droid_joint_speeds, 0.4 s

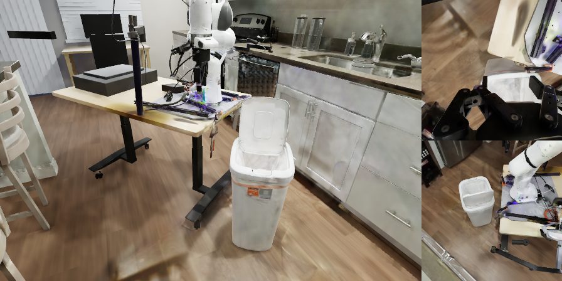R joints -52 -29 -16 -162 -10 133 -75, 134 -306 21, -3 3 -100, -30 95 3, 74. Camera 689 -1147 314, -45 75 -49, 86 52 0

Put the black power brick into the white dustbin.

[-0.43, -0.40, -0.01, 0.03, -0.04, -0.45, 0.27, 0.00]
